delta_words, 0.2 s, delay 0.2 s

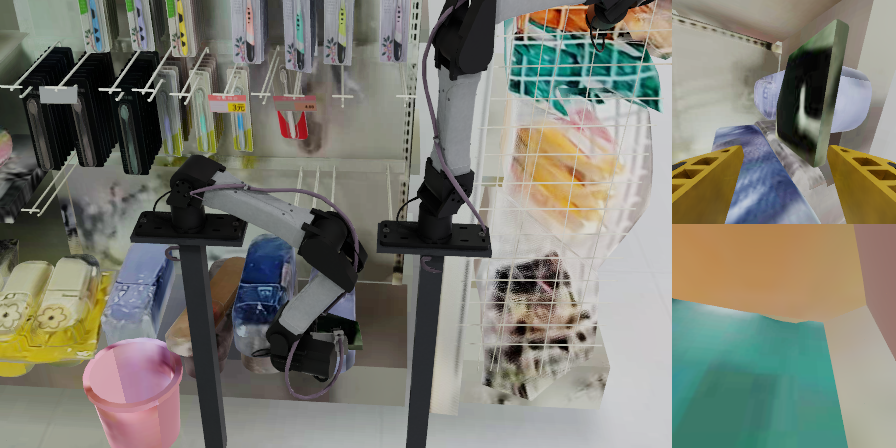R 472 611 1517, 5 54 84, 100 -2 -5, 94. L -52 1267 1382, 29 42 86, 8 88 -46, 71. Camera 1418, 0 57 82, 100 0 0

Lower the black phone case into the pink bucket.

R right 0 L right 2 down 17 near 3 cw 4 tipleft 10 close 1
